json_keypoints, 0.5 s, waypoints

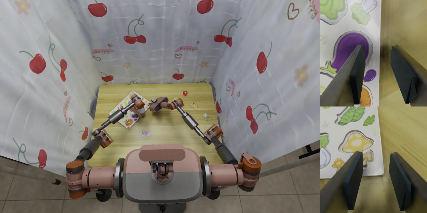R 643 75 42, 51 52 -69, 72 -69 0, 27. L 528 175 31, 0 0 -100, -64 -77 0, 26. Camera -122 6 1382, 48 0 -88, -2 -100 -1
{"right": {"points": [582.1, 12.1, 124.2, 625.9, 91.2, 41.9, 659.6, 58.9, 42.0]}, "left": {"points": [527.6, 175.0, 151.5, 513.3, 156.8, 31.5, 542.7, 192.2, 31.5]}}

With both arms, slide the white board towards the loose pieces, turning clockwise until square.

{"right": {"points": [582.0, 12.6, 122.8, 635.4, 82.6, 40.7, 650.4, 68.1, 40.7]}, "left": {"points": [528.6, 175.5, 151.5, 514.2, 157.8, 31.5, 543.6, 193.0, 31.5]}}
